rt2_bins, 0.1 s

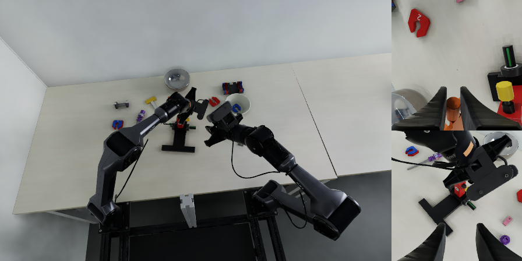R 235 -118 295, 59 47 -65, 61 -79 -2, 29. L 423 -52 145, 46 -20 -87, -75 43 -50, 13. Camera -156 -33 998, 47 -3 -88, -9 -100 -1

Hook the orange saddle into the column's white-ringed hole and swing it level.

0 128 128 128 128 128 128 177 121 134 133 125 120 121 255
